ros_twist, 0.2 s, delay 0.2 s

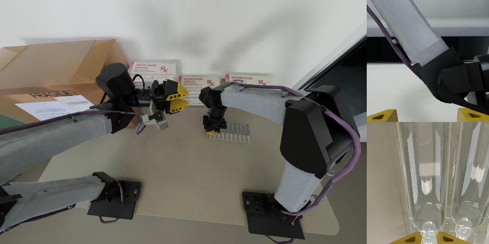R 281 -93 24, -21 1 -98, -6 -100 0, 7. L 276 34 287, 3 -100 -1, -2 0 -100, 39. Camera 51 9 555, 47 7 -88, 8 -100 -4

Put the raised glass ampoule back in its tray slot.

right_twist: {linear: {x: 0.000, y: 0.000, z: 0.000}, angular: {x: 0.00, y: 0.00, z: 0.00}}
right_gripper: {position: 0.001}
left_twist: {linear: {x: 0.000, y: 0.000, z: 0.000}, angular: {x: 0.00, y: 0.00, z: 0.00}}
left_gripper: {position: 0.040}
